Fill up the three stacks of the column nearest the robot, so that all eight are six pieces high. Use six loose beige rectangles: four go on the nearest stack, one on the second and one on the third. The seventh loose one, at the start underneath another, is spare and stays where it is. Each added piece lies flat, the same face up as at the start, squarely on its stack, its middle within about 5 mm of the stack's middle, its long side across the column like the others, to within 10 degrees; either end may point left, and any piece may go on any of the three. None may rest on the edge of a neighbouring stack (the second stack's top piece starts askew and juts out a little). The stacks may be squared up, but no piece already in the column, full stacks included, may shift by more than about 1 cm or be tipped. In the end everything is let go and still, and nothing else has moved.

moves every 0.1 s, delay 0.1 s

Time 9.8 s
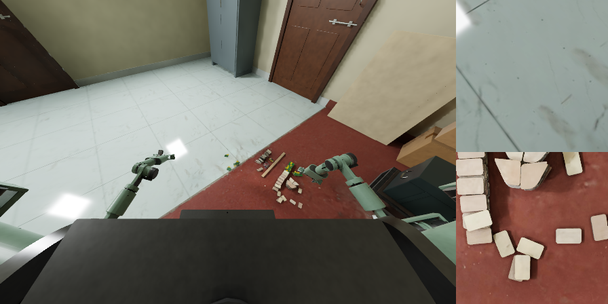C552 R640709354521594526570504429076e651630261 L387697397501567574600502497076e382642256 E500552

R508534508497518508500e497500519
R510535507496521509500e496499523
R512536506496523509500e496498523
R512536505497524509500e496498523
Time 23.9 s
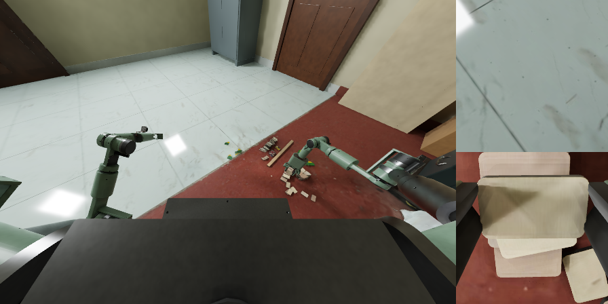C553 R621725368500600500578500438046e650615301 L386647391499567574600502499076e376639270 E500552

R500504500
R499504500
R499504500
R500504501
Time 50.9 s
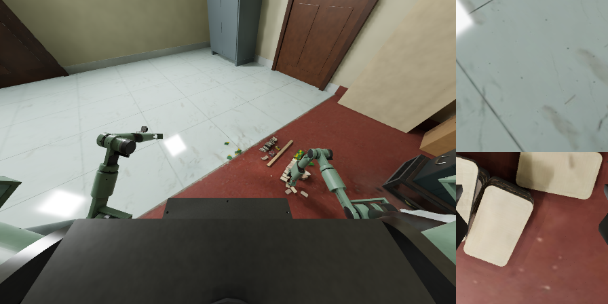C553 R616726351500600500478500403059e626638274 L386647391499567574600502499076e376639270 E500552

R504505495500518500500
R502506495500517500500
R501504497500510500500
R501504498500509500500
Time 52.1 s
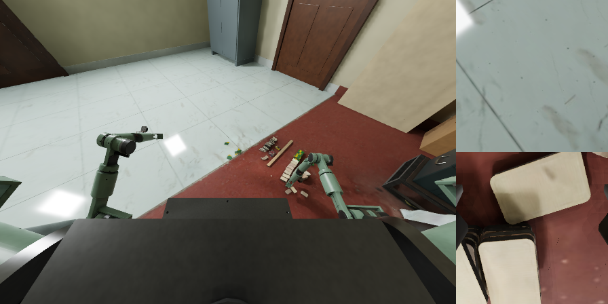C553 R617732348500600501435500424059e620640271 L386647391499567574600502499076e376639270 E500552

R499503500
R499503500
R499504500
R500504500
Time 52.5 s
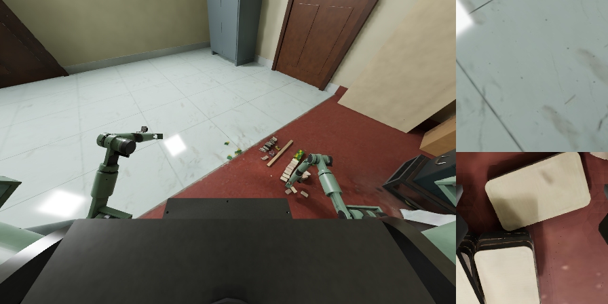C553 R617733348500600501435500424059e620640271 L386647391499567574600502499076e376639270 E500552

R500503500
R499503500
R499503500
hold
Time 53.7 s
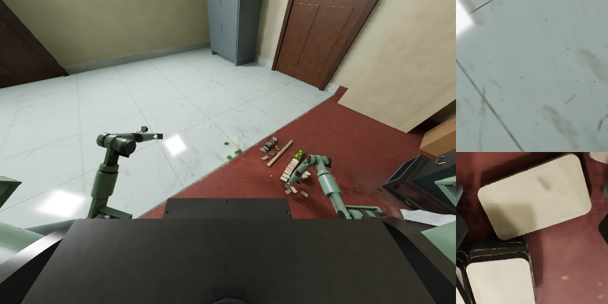C553 R617736348500600500435500424059e620640271 L386647391499567574600502499076e376639270 E500552

R500503500
R500501500500500500481
R500500500500500500481
R500500500500500500487
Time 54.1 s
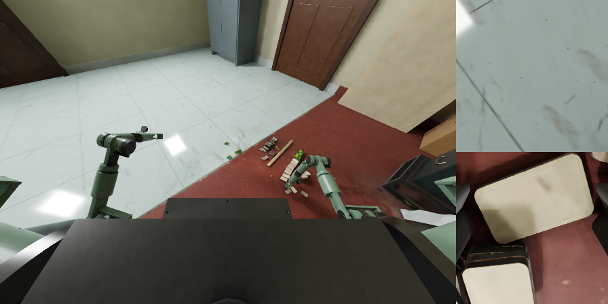C553 R617736348500600501434500424047e619640271 L386647391499567574600502499076e376639270 E500552

R500500500500500500494
R500500500500500500494
R500500500500500500494
R503497499500500500504
R505494497
R505491497
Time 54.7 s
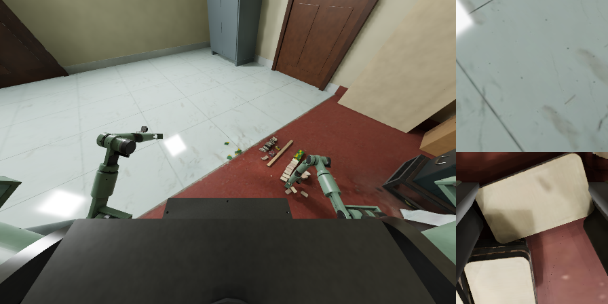C553 R617735348500600501435500424047e620640271 L386647391499567574600502499076e376639270 E500552

R503489499
R500489501
R499489501
R497490504500498500500
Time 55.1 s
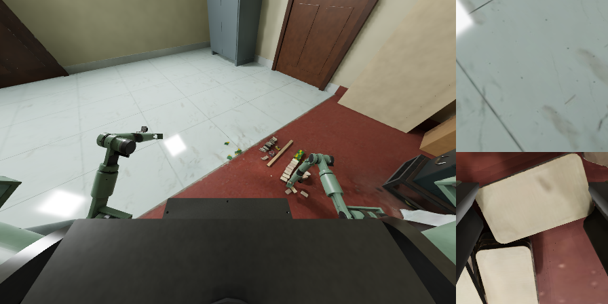C553 R617730347500600500435500424047e621640270 L386647391499567574600502499076e376639270 E500552

R495492506500497500500
R495495505500491500500
R496497505500484500500
R498497504500483500500
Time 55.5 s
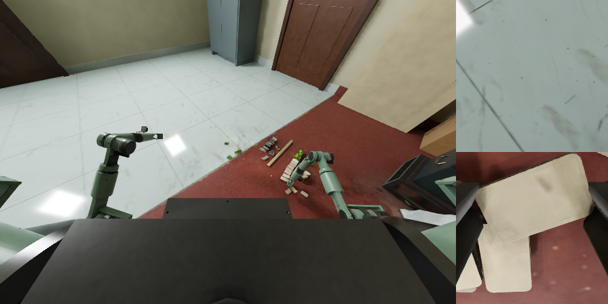C553 R616728349500600500446500416047e622639272 L386647391499567574600502499076e376639270 E500552

R498497504500483500500
R497497503500483500500
R497497504500483500500
R497498504500483500500
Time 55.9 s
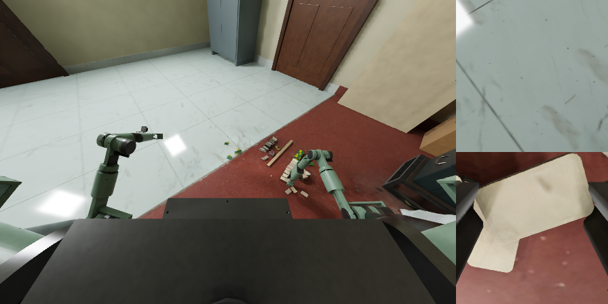C553 R614726350500600500471500404047e624638274 L386647391499567574600502499076e376639270 E500552

R497498504500483500500
R497497504500483500500
R497497504500483500500
R497497504500483500500
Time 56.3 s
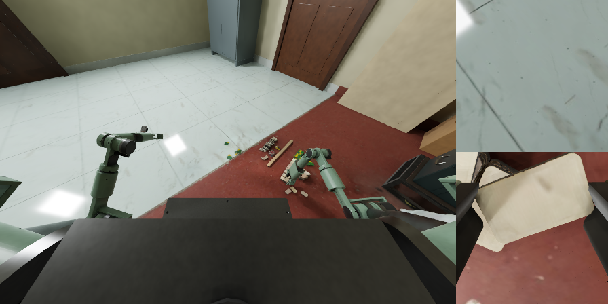C553 R613726352500600500494500400047e627637276 L386647391499567574600502499076e376639270 E500552

R497498504500483500500
R498498504500483500500
R498497504500483500500
R497498504500483500500
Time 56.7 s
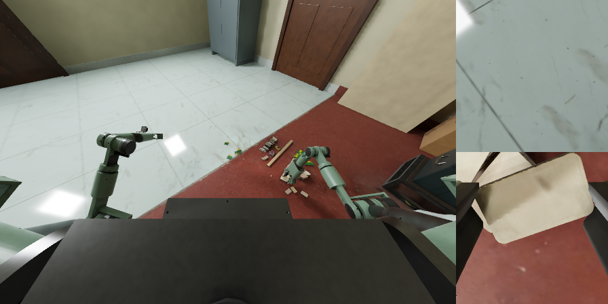C553 R612724354500600500524500403047e629636278 L386647391499567574600502499076e376639270 E500552

R496498504500483500500
R497498504500483500500
R497499504500485500500
R498500503500490500500
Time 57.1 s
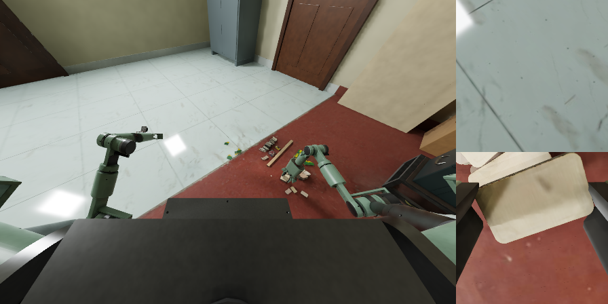C553 R610724355500600500548500412047e631635281 L386647391499567574600502499076e376639270 E500552

R499501502500492500500
R499502502500492500500
R498502503500492500500
R498502502500494500500
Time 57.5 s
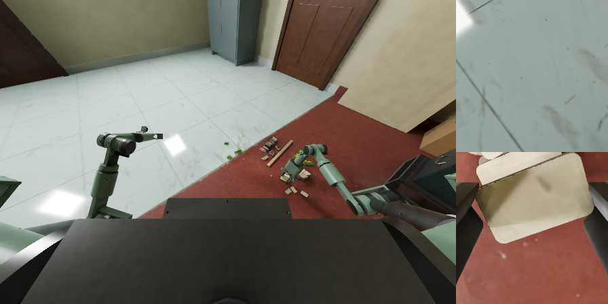C553 R610724356500600499559500419047e631634282 L386647391499567574600502499076e376639270 E500552

R499502501
R500503501
R500504501
R499504500
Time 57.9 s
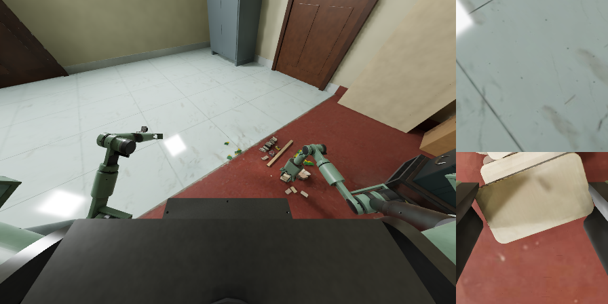C553 R610726356500600499560500420047e631634283 L386647391499567574600502499076e376639270 E500552

R499503500
R500503501
R500504501
R499503500
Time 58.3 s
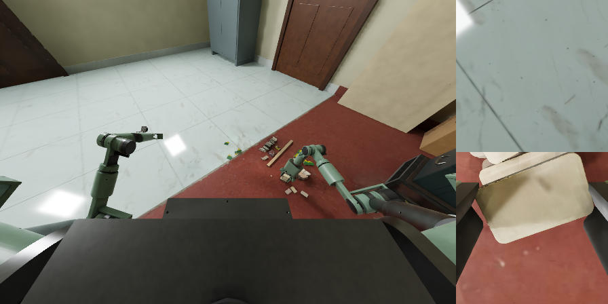C553 R610727357500600500560500420047e631634283 L386647391499567574600502499076e376639270 E500552

R499501500
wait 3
R501504500500503500500
R501507501500507500500
R500505501500505500500
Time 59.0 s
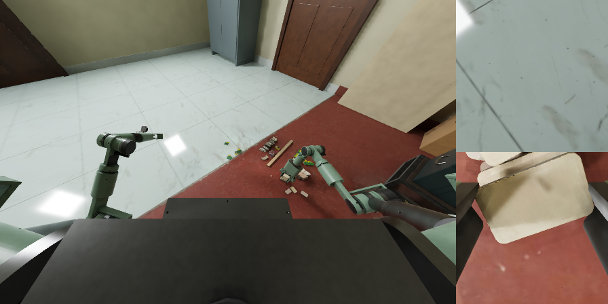C553 R610729357500600499556499417047e630634283 L386647391499567574600502499076e376639270 E500552

R500504501
R501504502
R501503501
R500502501
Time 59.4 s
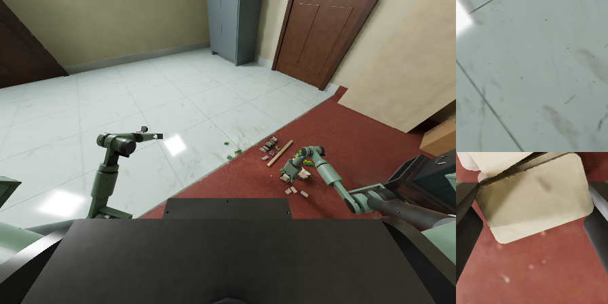C553 R610730357500600499555500416047e630634283 L386647391499567574600502499076e376639270 E500552

R500502501
R500502501
R500501501500500500514
R500500501500500500514
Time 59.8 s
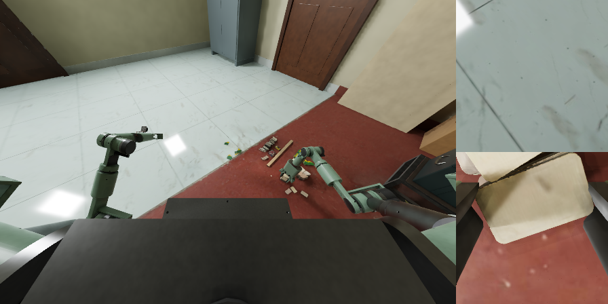C553 R610731357500600499555500416048e629634284 L386647391499567574600502499076e376639270 E500552

R500499500500500500512
hold
R500494500
R500488500
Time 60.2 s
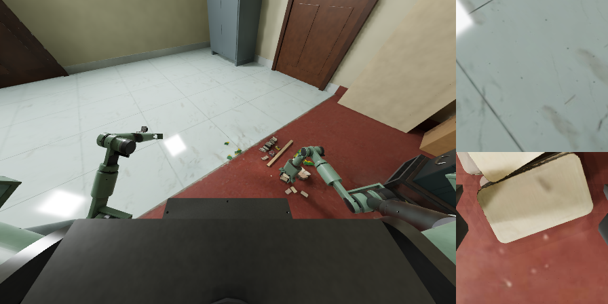C553 R610730357500600499555500417059e629634284 L386647391499567574600502499076e376639270 E500552

R500486500500505500500
R500486500500510500500
R500493500500506500500
hold
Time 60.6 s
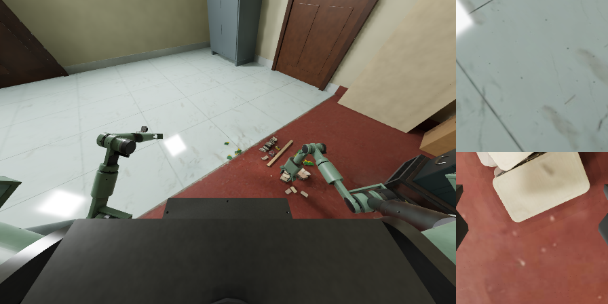C553 R610724358500600500548500412059e630634283 L386647391499567574600502499076e376639270 E500552

hold
hold
R511504488501501500500e513501487
R533511461501504500500e538500461
R545514438500505500500e554495444
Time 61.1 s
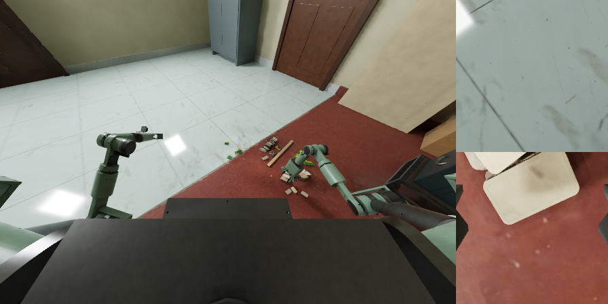C553 R615726352499600501546502411059e636633277 L385647391499567574600502499076e376639270 E500552

R534510444499504500500e544492453
R515505472e520495479
R504501495
hold
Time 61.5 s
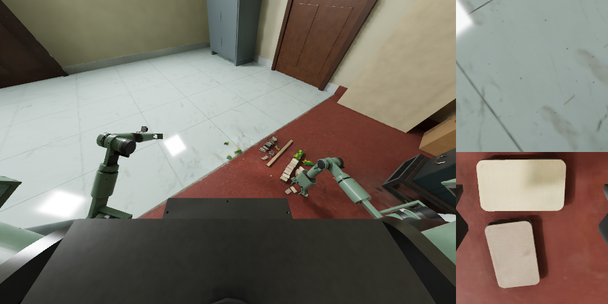C553 R625729336500600499542500409059e649632264 L386647391500567574600502498076e376639270 E500552

hold
hold
R500504501
R499508502500499500500
R499509502
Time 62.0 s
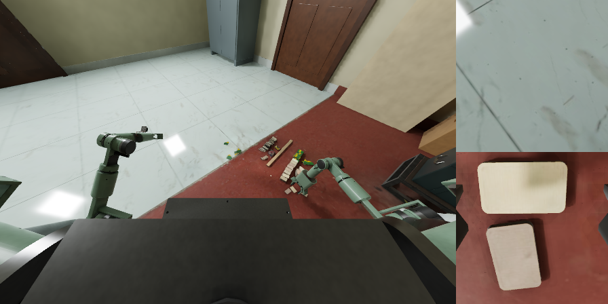C553 R625730337500600500542500409059e648632264 L386647391499567574600502498076e376639270 E500552

R499509502
R499509502
R499509502
R500508501
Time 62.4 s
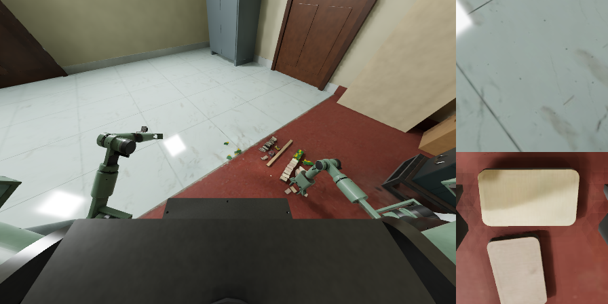C553 R625734337500600500542500409059e647632265 L386647391499567574600502498076e376639270 E500552

R500506500
R499504500
R499503501
R500502501500500500481
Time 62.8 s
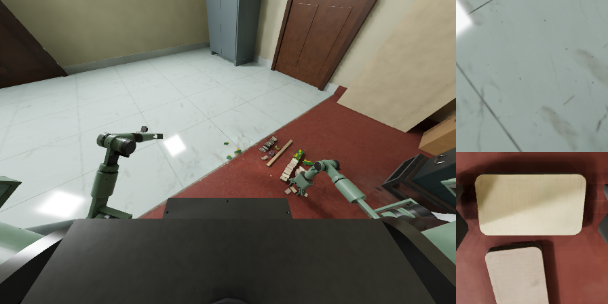C553 R625736338500600500542500409059e646633265 L386647391499567574600502498076e376639270 E500552

R500501500500500500481
R500500500500500500487
R500500500500500500495
R500500500500499500495
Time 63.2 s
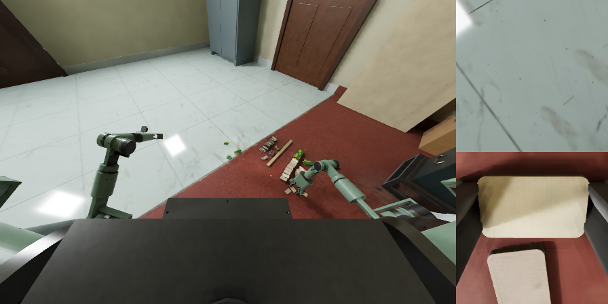C553 R625736338500600500542500409046e646633266 L386647391499567574600502498076e376639270 E500552

R500500500500500500494
R500494500500499500504
R500489500
R498488502500496500500
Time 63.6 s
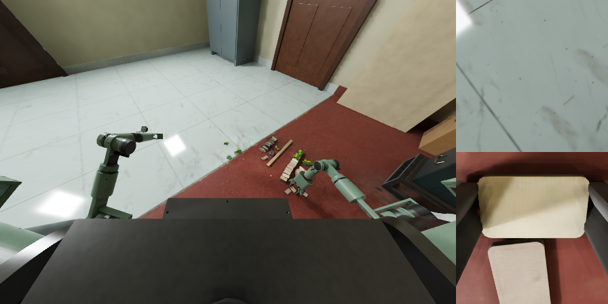C553 R624734338500600500544500410046e646633266 L386647391499567574600502498076e376639270 E500552

R497488504500493500500
R495490507500492500500
R493492509500492500500
R492493510500492500500
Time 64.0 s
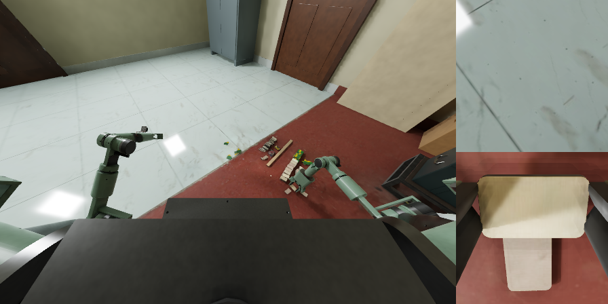C553 R622730340500600499553500415046e647632268 L386647391499567574600502498076e376639270 E500552

R492495510500492500500
R492496510500492500500
R492496510500492500500
R492495510500492500500
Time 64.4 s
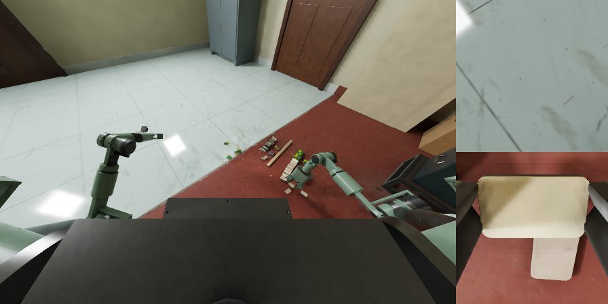C553 R619728344500600500562500422046e646631273 L386647391499567574600502498076e376639270 E500552

R492495510500492500500
R492496510500493500500
R492496510500493500500
R495497506500495500500
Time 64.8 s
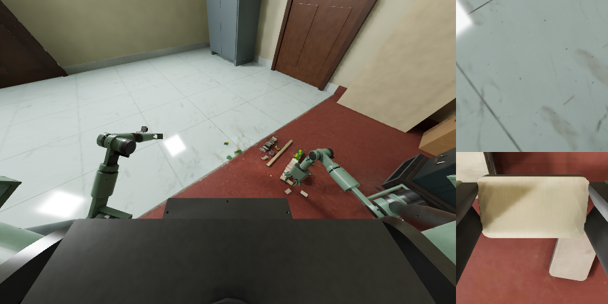C553 R616726349500600500572500431046e645630278 L386647391499567574600502498076e376639270 E500552

R495498505500496500500
R494498506500495500500
R494497507500495500500
R495497506500496500500
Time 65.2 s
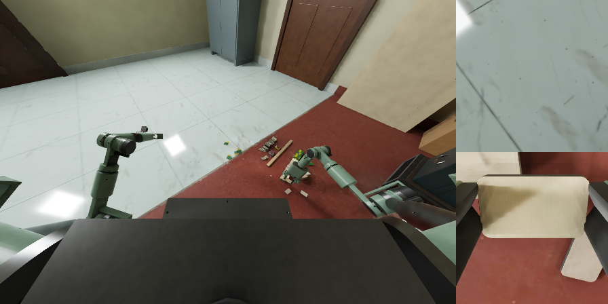C553 R614724352500600500577500436046e643630281 L386647391499567574600502498076e376639270 E500552

R495498506500496500500
R496499505500496500500
R496499505500496500500
R496500504500496500500
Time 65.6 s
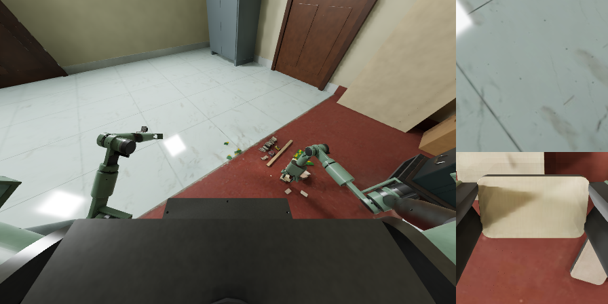C553 R612724354500600500580500440046e642629283 L386647391499567574600502498076e376639270 E500552

R496501504
R497501503500498500500
R498501503500497500500
R498502503
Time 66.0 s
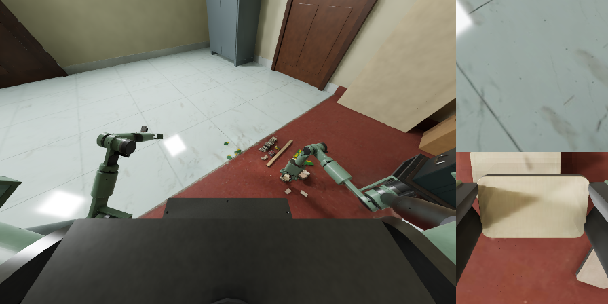C553 R611724355500600500583499444046e641629285 L386647391499567574600502498076e376639270 E500552

R498501503500498500500
R498501502
R499502501
R500503500
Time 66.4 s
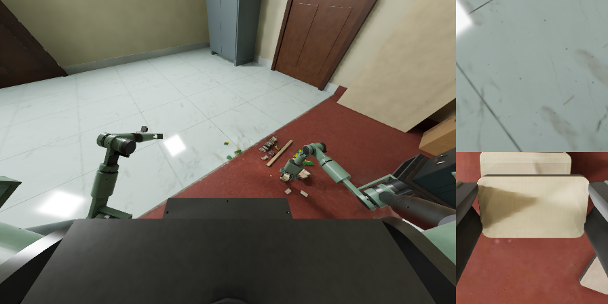C553 R610725356500600500583499445046e640629286 L386647391499567574600502498076e376639270 E500552

R500504500
R499504500
R499504500
R500504500
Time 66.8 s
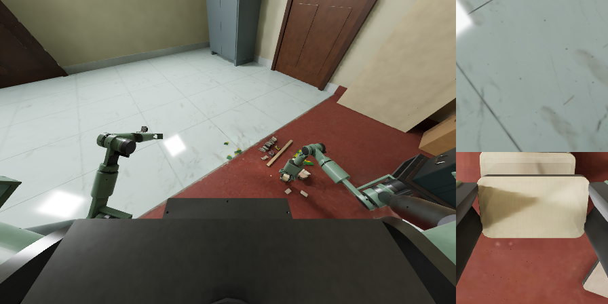C553 R610726356500600499583500445046e640629286 L386647391499567574600502498076e376639270 E500552

R500504501
R500503501
hold
hold
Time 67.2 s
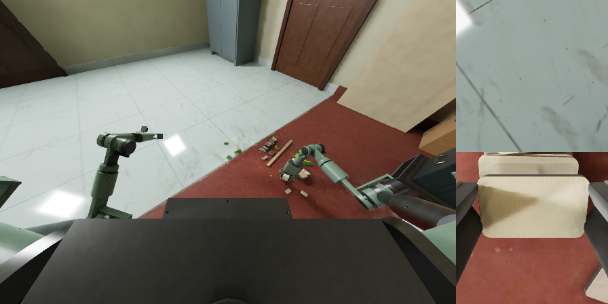C553 R610727356500600499583500445046e639630286 L386647391499567574600502498076e376639270 E500552

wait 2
R499502501
R499503502
R500504502
R501504502
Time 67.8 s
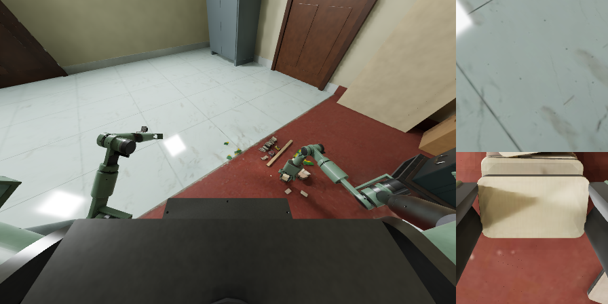C553 R610728357500600499584500445046e638630287 L386647391499567574600502498076e376639270 E500552

R501503502
R501503501
R500502501
R500501501
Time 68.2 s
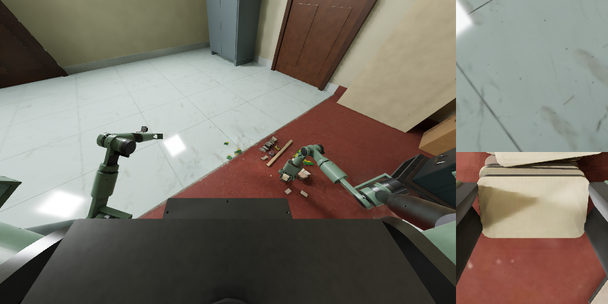C553 R610730358500600499583500445046e638630287 L386647391499567574600502498076e376639270 E500552

R500501500500500500514
R500501499500500500514
R500500500500500500512
R500499500
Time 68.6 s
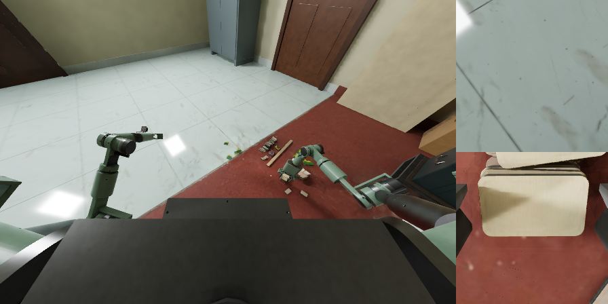C553 R610730358500600500584500445058e638629287 L386647391499567574600502498076e376639270 E500552

R500493500
R500488500
R500487500500502500500
R500487500500505500500
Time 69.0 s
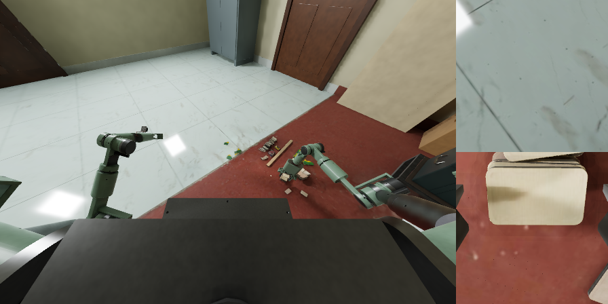C553 R610726358500600500583500445059e639629288 L386647391499567574600502498076e376639270 E500552

R501486500500506500500
R501486500500505500500
R500493500
hold
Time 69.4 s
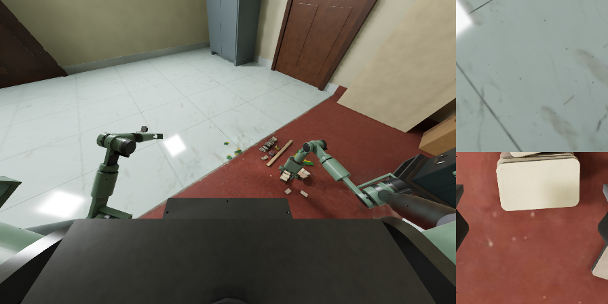C553 R609720358500600500579500439059e640629287 L386647391499567574600502498076e376639270 E500552

hold
hold
R510505491500501501500e507501490
R532517470500503501500e523503467
R557526447499504501500e537501445
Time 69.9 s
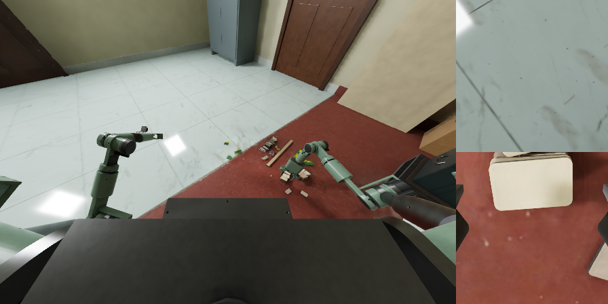C553 R614723354499600500578501438059e645628280 L385647391499567574600502499076e376639270 E500552

R571525436499504500500e543495434
R569518438500503499500e540489437
R547509456e526489457
R520504480e510495483
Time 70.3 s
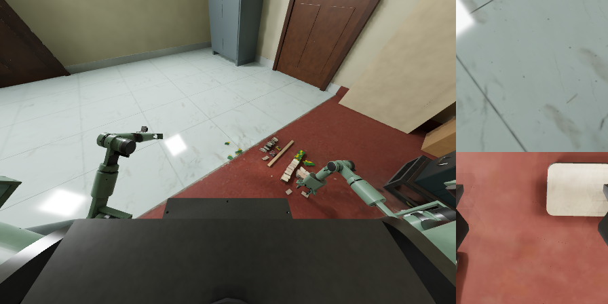C553 R642731329500600499575500434059e658626260 L386647391500567574600502498076e376639270 E500552

R503501497
hold
hold
hold
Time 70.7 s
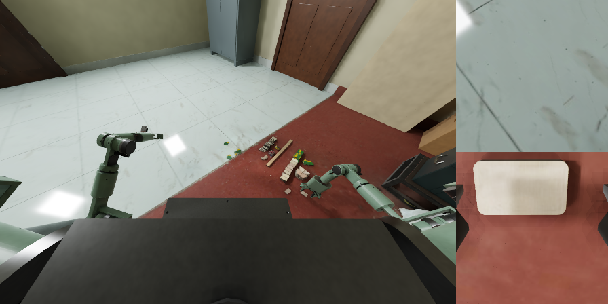C553 R643731328499600499575500434059e660626257 L386647391499567574600502498076e376639270 E500552

hold
R500504501
R500508501
R498509501
R498509502
R499507502
